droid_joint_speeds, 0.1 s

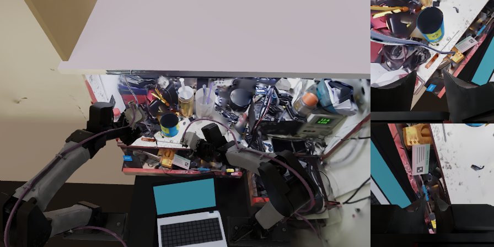R joints 33 95 46 -5 -18 -36, 293 -80 184, 31 57 -76, 94 -30 15, 15. L joints -15 71 53 -21 24 33, 326 170 330, 58 -57 -58, -79 -58 -20, 49. Camera -97 -42 1051, 54 3 -84, 3 -100 -1

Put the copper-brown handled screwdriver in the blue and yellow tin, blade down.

[0.07, 0.33, 0.06, -0.09, 0.00, -0.18, 0.84, 0.07, 0.34, 0.20, -0.47, 0.16, 0.79, 0.42]
